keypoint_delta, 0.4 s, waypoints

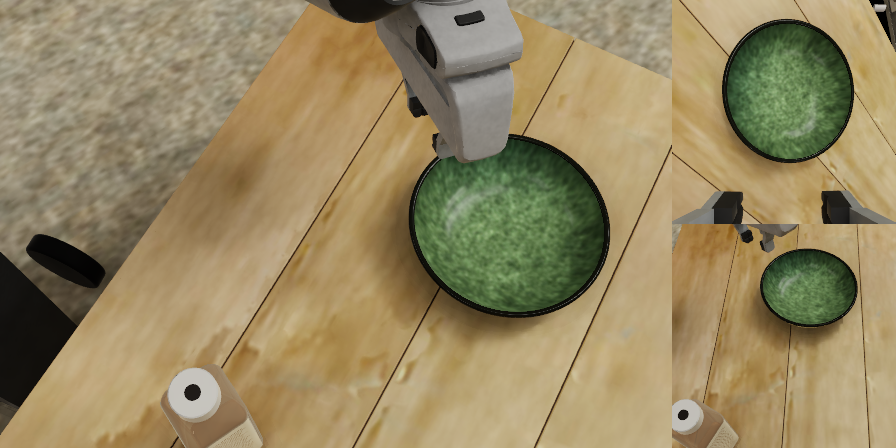R 85 617 368, 5 94 -33, 31 -33 -89, 45. Camera 791, 0 92 40, 100 0 0

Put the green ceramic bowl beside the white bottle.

R550590582520495468512470467
